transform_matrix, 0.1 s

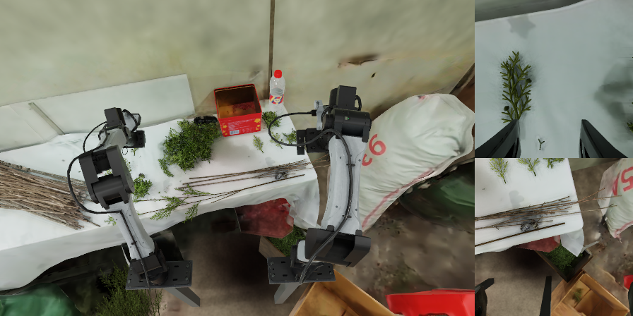R 273 -273 309, 46 1 -89, -1 -100 -1, 98. L 508 366 83, 58 2 -82, -1 -100 -3, 44. Camera -192 -45 938, 57 1 -82, -3 -100 -3
right matrix: 0.890 -0.009 0.456 0.273 -0.013 -1.000 0.007 -0.273 0.456 -0.012 -0.890 0.309; gripper: 0.098
left matrix: 0.818 -0.009 0.575 0.508 -0.026 -0.999 0.021 0.366 0.575 -0.032 -0.818 0.083; gripper: 0.044

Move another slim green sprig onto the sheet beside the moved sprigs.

right matrix: 0.890 -0.008 0.456 0.273 -0.013 -1.000 0.007 -0.273 0.456 -0.012 -0.890 0.309
left matrix: 0.778 0.019 0.628 0.501 -0.010 -0.999 0.043 0.324 0.628 -0.039 -0.777 0.125
